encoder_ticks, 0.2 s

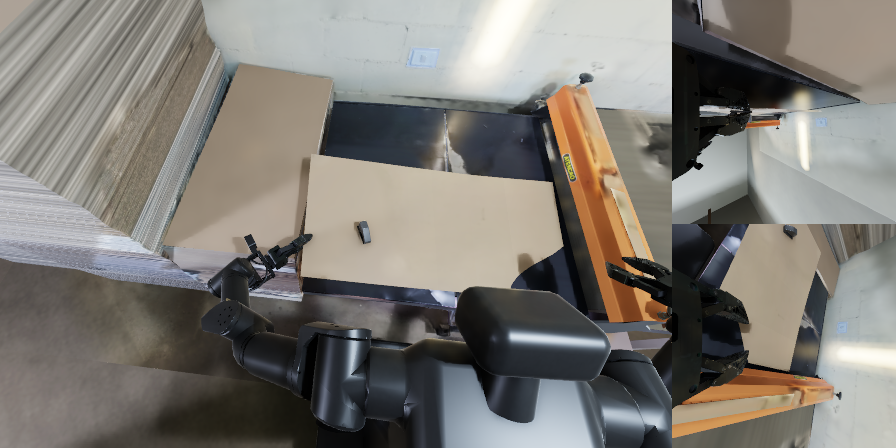R joints 9 -30 -51 -118 16 55 87, 365 -542 259, 71 26 -66, 35 -94 0, 54. L joints -13 50 -20 -44 89 51 -66, 424 372 82, 68 -73 -9, 1 -11 99, 4. Camera 22 236 1054, 43 4 -90, 10 -99 0
2151,1707,1470,703,2230,2671,3039,54,1898,2620,1817,1553,3055,2624,1299,4

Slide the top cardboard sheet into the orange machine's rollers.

2151,1707,1470,703,2230,2671,3039,55,1898,2619,1817,1553,3058,2627,1296,0
